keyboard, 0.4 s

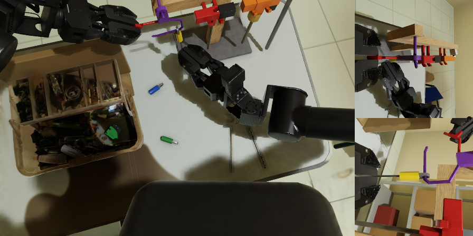R 23 690 355, -64 15 75, 75 -5 66, 3. L -100 548 345, 78 58 22, 25 3 -97, 7. Camera 780, 0 97 23, 100 0 0

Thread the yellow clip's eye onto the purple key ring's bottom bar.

R> d1 w1 z13 L> x7
